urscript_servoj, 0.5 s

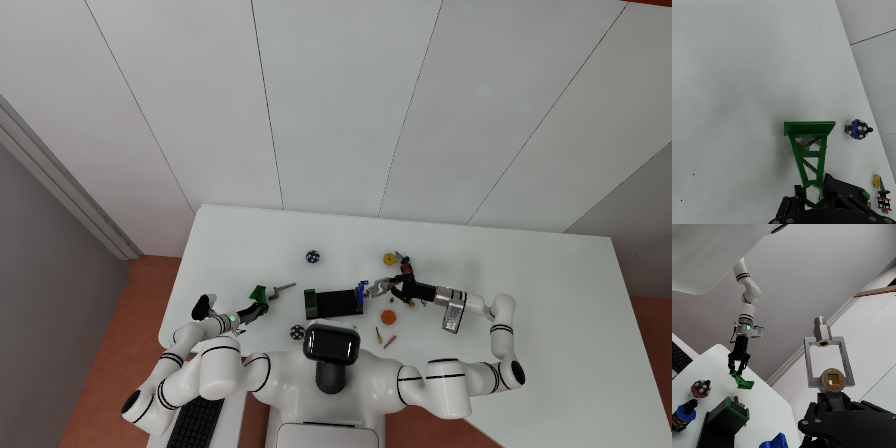R joints 13 84 82 56 141 -91 25, 313 -149 297, 19 98 -4, 69 -10 72, 16. L joints 20 -84 -71 -98 -90 37 158, 268 257 83, 52 -47 -72, 52 -50 70, 28. Camera -161 6 1423, 51 2 -86, 8 -100 3
servoj([0.2283, 1.4699, 1.4261, 0.9815, 2.4692, -1.5808, 0.4433]) # right
rq_move(190) # right
servoj([0.3502, -1.4717, -1.2394, -1.7164, -1.5731, 0.6497, 2.7611]) # left
rq_move(141) # left

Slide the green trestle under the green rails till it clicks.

rq_move(255) # right
servoj([0.4118, -1.5025, -1.2717, -1.7188, -1.6607, 0.6239, 2.5183]) # left
rq_move(255) # left
